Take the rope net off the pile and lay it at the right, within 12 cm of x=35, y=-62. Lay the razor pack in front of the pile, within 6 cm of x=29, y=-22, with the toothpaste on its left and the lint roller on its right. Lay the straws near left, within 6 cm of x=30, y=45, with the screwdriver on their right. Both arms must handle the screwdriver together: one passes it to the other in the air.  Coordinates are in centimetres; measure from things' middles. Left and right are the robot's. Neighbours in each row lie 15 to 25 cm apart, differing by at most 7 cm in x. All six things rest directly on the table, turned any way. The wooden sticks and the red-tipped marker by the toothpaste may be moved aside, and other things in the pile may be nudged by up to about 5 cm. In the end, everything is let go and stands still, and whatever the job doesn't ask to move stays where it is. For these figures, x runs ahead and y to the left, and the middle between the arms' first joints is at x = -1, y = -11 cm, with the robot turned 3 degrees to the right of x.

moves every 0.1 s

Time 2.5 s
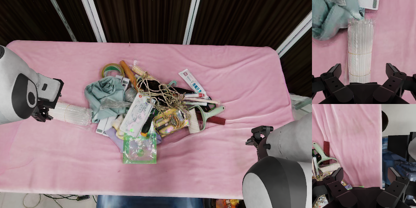C569 R565641262499600498491497400085e555554146 L407682315500600499484499401085e429552222

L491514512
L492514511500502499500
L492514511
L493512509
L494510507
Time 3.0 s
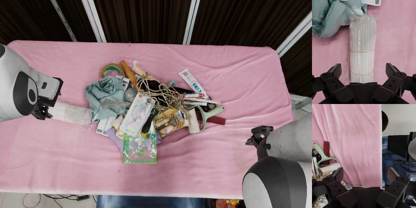C569 R565641262499600498491497400085e555554146 L405684317500600499483499401085e429553225

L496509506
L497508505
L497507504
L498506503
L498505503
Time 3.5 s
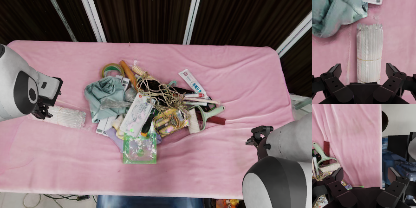C569 R565641262499600498491497400085e555554146 L405685318501600499482499402085e429554226

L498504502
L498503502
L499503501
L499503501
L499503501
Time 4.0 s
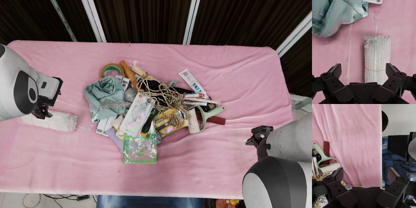C569 R565641262499600498491497400085e555554146 L404685318501600499482499402085e429554227

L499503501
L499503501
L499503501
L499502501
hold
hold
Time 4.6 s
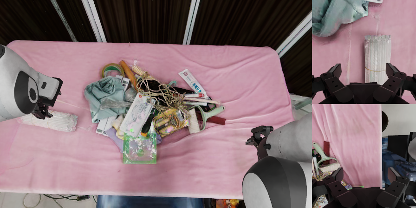C569 R565641262499600498491497400085e555554146 L404686319501600499482499402085e428555227

hold
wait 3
L490501495
L480502490
L468504485500499500500
L462505481
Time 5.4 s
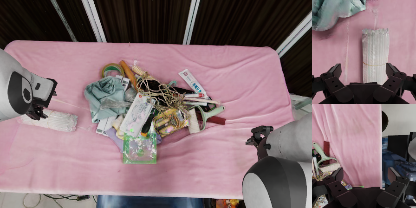C569 R565641262499600498491497400085e555554146 L398686317501600499482499402085e427555227

L463507480
L467509480500498500500
L479515484
L490520488
L499524492
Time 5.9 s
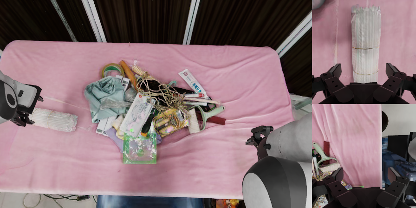C569 R565641262499600498491497400085e555554146 L386690313501600499484499401085e424556229

L503527494
L504527496
L505527496
L505526496
L505525497
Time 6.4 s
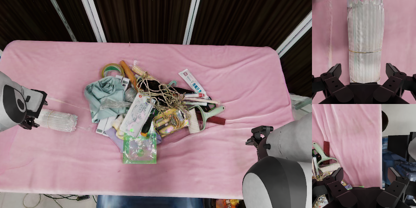C569 R565641262499600498491497400085e555554146 L386699312501600499484499401085e423559235

L504524497
L503524497
L503517497
L503510498
L503504499
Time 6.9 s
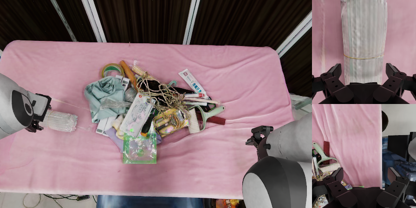C569 R565641262499600498491497400085e555554146 L386707311501600498484498401085e422562239

L503499500
L503498501501501500460
L503498500501501500460
L504498500501500500460
L504499500501500500460
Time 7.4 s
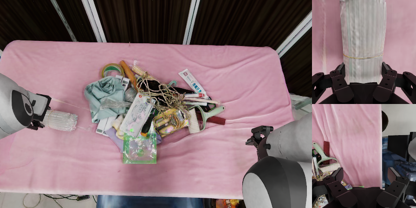C569 R565641262499600498491497400085e555554146 L386706312500600499484499401063e422562239

L504500498500500500460
L504500498500500500460
L504500498500500500460
L504500498
L504500498
L504500498
L504500498
L503488498
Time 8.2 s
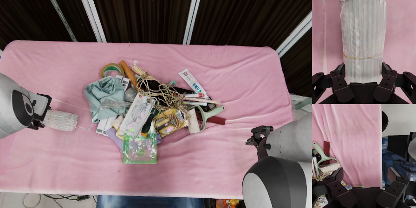C569 R565641262499600498491497400085e555554146 L387706312500600499484499401063e423562239

L502475498
L502465497
L502456497
L502461495
L501470493
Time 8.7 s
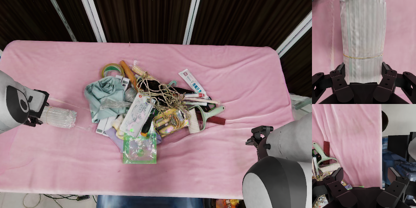C569 R565641262499600498491497400085e555554146 L387699314501600501483501401063e423559235

L500481491
L500489489
L501492491
L502494494
L502495497
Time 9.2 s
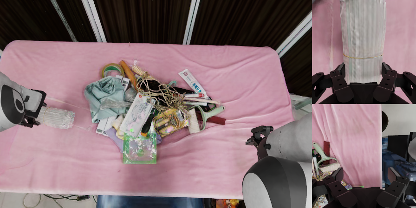C569 R565641262499600498491497400085e555554146 L387696312501600499484499401063e423558232

L502495498
L501495499
L501495499
L501495499
L501495499
L501495499
L501495499
L501496499
L501498499
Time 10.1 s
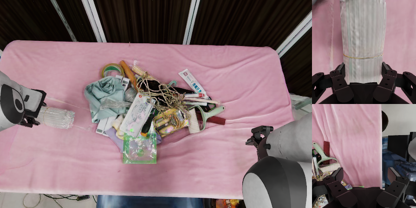C569 R565641262499600498491497400085e555554146 L387695311500600499484499401063e424557231

hold
hold
hold
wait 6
L490500490500503500490
L482499479500506500490
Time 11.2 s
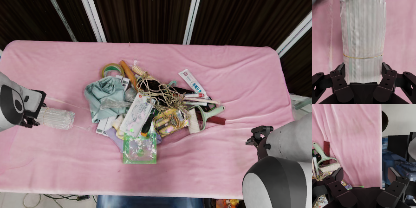C569 R565641262499600498491497400085e555554146 L387695310500600498484498401063e424557230

L474498468501509500490
L469496460501511499490
L467494457502512499490
L475493467502510500490
L476493469503510500490
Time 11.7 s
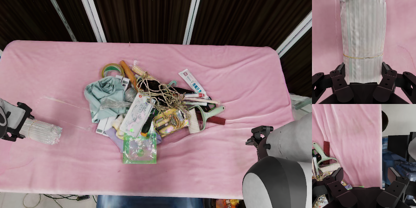C569 R565641262499600498491497400085e555554146 L376695297501600497474497403063e421555225

L476493469503511500490
L473494465503513500490
L477495470502510500490
L475495469502510500490
L474495468503511501490
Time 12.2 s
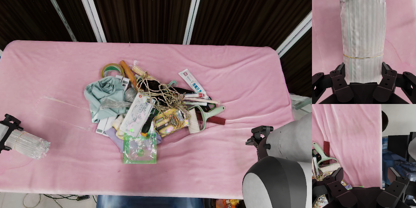C569 R565641262499600498491497400085e555554146 L369694287501600497465497406063e419553220

L471495465503513501490
L476495471503510501490
L476502470502510501490
L478507472502510501490
L478511474502510501490
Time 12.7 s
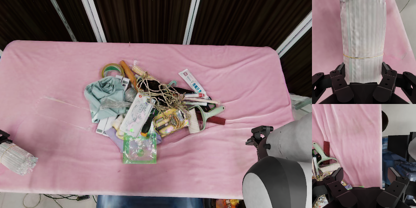C569 R565641262499600498491497400085e555554146 L360694275501600497455498411063e417552216

L482510480502508501490
L487515489502505500490
L492518497502503500490
L494522501502502500490
L494524503
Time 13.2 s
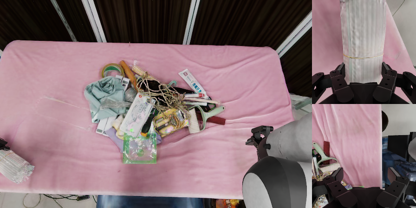C569 R565641262499600498491497400085e555554146 L357697270501600498450499413063e416552216

L494522503
L493521503
L492519503
L492519503
L491519503
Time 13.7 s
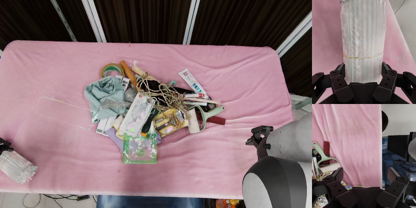C569 R565641262499600498491497400085e555554146 L358701269501600498450498413063e414554219

L492518504
L492516504
L491513504
L491511504502501501522
L491509504502501501522
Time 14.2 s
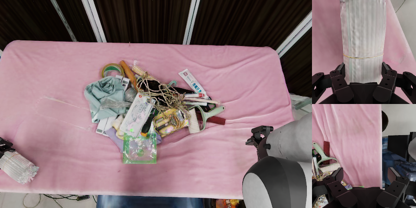C569 R565641262499600498491497400085e555554146 L358703269501600498450498413066e414554221

L491509504502501500522
L492509504501501500517
L492509504
L492509504
L492509504
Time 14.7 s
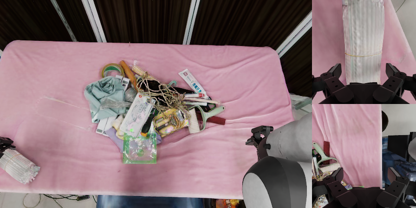C569 R565641262499600498491497400085e555554146 L358703269501600498450499413085e413555221

L492509504
L492509504
L493508503
L495506503
L497503502
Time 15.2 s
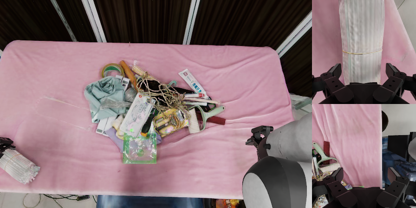C569 R565641262499600498491497400085e555554146 L356706270501600498449499414085e412556223

L499500502
L500498502
L500497501
L501497501
L501497501
L501497500
L501497500
L501497500
L501497500
L501497500
L501497500
L501497500
L501497500
L501498500
L501498500
L501498500
L501498500
L501498500
L502498499
L502498499
L502498499
L502498499
L502498499
L502498499
L502498499
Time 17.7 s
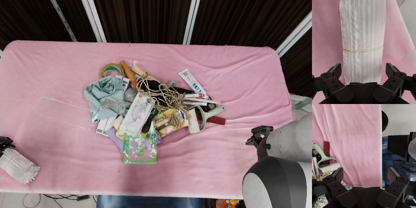C569 R565641262499600498491497400085e555554146 L355706271500600499449499414085e412556224

L502499499
L502499498
L502500498
L502500498
L502500498
R493504508500503500500 L502487498
R486508515500507500500 L502473498
R477514525500511500500 L503460497
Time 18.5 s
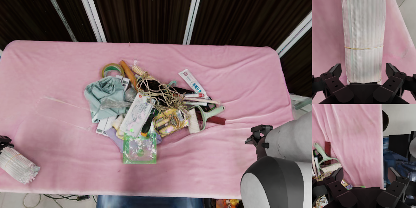C569 R564641264499600499488499401085e555554148 L355703271500600500449500414085e413555221

R469519533499514500500 L503450496
R466523538498515500500 L505446496
R465524541498516501500 L510451498498500500500
R464524543498516502500 L515457499497502499500
R464524544498517502500 L518463500496503499500
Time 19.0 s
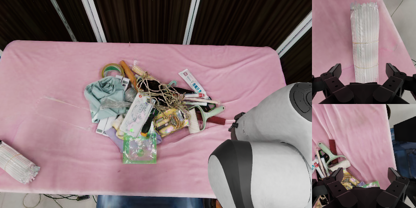C569 R553648274501600500471501404085e554549159 L356684272502600500446501416085e419549207

R472518534498513502500 L514476499496502500500
R472518534498513502500 L515483501493504499500
R470518535498514502500 L516488503491507498500
R467519538499515502500 L518488506489510497500
R472517531499512502500 L511490507491508499500
